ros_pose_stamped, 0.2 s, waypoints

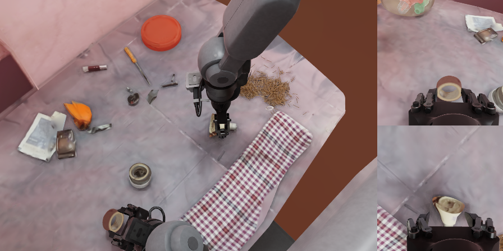R 400 -219 24, -5 -5 -100, 75 -66 -1, 72. L 384 154 56, 62 17 -76, 42 -90 14, 48. Camera 116 171 968, 33 -31 -89, -69 -73 0
right_pose: {position: {x: 0.4003, y: -0.2193, z: 0.0240}, orientation: {x: 0.910, y: 0.413, z: -0.036, w: 0.013}}
right_gripper: {position: 0.0718}
left_pose: {position: {x: 0.3842, y: 0.1543, z: 0.0561}, orientation: {x: -0.911, y: -0.226, z: -0.344, w: 0.009}}
left_gripper: {position: 0.0476}

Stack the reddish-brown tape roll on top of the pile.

right_pose: {position: {x: 0.4012, y: -0.2204, z: 0.0200}, orientation: {x: 0.910, y: 0.413, z: -0.036, w: 0.014}}
right_gripper: {position: 0.0721}
left_pose: {position: {x: 0.3936, y: 0.1447, z: 0.0642}, orientation: {x: -0.928, y: -0.230, z: -0.290, w: -0.043}}
left_gripper: {position: 0.0025}
